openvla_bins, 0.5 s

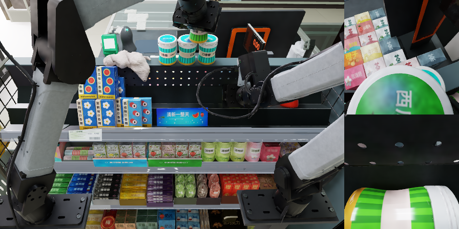R 204 -55 759, -2 -4 100, 100 1 2, 73. L 75 -242 666, 22 5 97, 94 26 -23, 64. Camera 551, 1 -71 -70

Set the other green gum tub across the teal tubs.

128 115 110 150 128 126 160 120 125 102 128 128 128 169
